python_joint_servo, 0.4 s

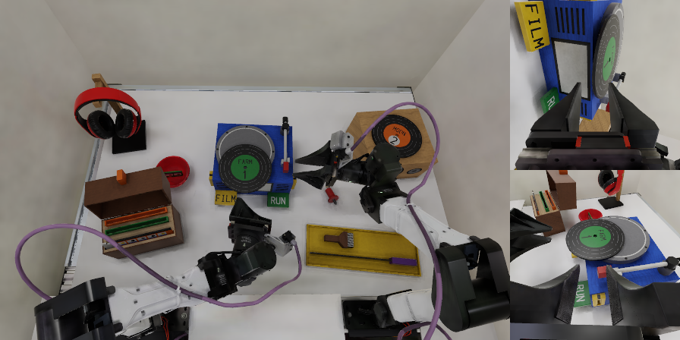R joints 11 92 45 42 -66 -5, 347 -79 204, 22 97 -4, 97 -22 0, 36. L joints -68 82 36 11 -51 57, 259 67 150, 91 -20 -36, 36 0 93, 31. Camera 35 49 887, 41 -2 -91, -1 -100 2
right.servo_j([0.194, 1.604, 0.791, 0.726, -1.143, -0.084])
right.gripper.move(0.036)
left.servo_j([-1.192, 1.436, 0.636, 0.194, -0.890, 1.002])
left.gripper.move(0.031)

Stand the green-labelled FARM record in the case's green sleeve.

left.servo_j([-1.223, 1.738, 0.440, 1.056, -1.039, 1.438])
left.gripper.move(0.032)
